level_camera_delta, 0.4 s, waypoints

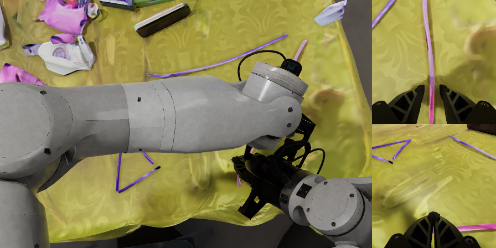R -8 838 130, -61 67 43, 57 -1 82, 0. L 56 835 223, 12 97 23, 87 1 -49, 22. Camera 847, -12 96 24, 99 12 0

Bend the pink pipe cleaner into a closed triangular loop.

R499500499500500500500 L500500500500500500478
